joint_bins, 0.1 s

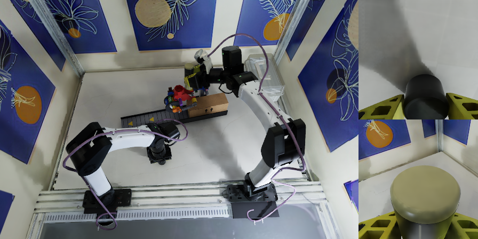R joints 17 91 82 -18 -52 -12, 383 -56 331, 31 91 -29, 92 -36 -16, 35. L joints -54 99 55 -46 0 -64, 164 79 22, 0 -1 -100, 18 -98 1, 36. Camera -196 -23 941, 53 1 -85, -3 -100 -3

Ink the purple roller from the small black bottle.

130 128 127 131 130 125 64 128 128 128 128 128 128 69
